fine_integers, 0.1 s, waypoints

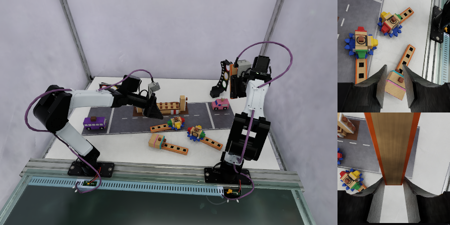R 291 -341 239, 76 21 -62, 26 -96 -1, 31. L 214 2 162, 9 -91 -40, -92 -23 32, 28. Camera -459 -83 819, 72 5 -69, 6 -100 -1
29116,-34061,23928,-26979,-3578,-13087,3104,21413,160,16172,17724,-11010,8319,2815

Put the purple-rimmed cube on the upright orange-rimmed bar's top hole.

29113,-34047,23929,-26960,-3619,-12959,0,27617,3299,19792,21556,-7277,8518,2820
